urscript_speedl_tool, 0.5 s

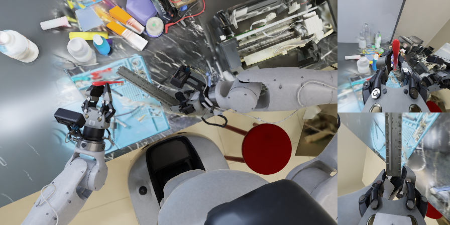R 114 872 26, -68 72 -12, 48 56 67, 43. L -103 748 70, 19 -6 98, 91 -36 -20, 13. Camera 1039, 10 99 0, 99 -10 0

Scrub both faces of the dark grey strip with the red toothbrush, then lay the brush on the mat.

speedl(in_tool([-0.010, 0.015, 0.035, -0.15, -0.02, -0.19]), a=5) # right
rq_move(255) # right
speedl(in_tool([-0.082, -0.052, -0.021, 0.50, -0.42, -0.36]), a=5) # left
rq_move(255) # left
